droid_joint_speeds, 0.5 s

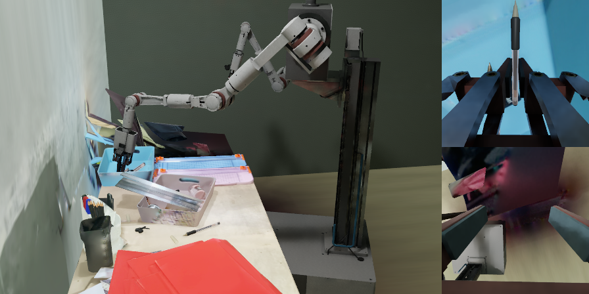R joints 123 -67 -84 -117 29 136 8, 447 -412 227, 25 0 -97, -1 -100 0, 78. L joints -134 -100 104 -40 0 73 -101, 790 289 23, 21 -1 -98, 97 -11 21, 8. Torso joints 644. Base. Camera 27 2158 857, 17 -92 -34, -98 -18 0

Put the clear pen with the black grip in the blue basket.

[0.00, 0.00, 0.00, 0.00, 0.00, 0.00, 0.00, 0.00, 0.02, 0.00, 0.00, -0.14, 0.00, 0.12, 0.00, 0.72, 0.000, 0.000, 0.000, 0.000]
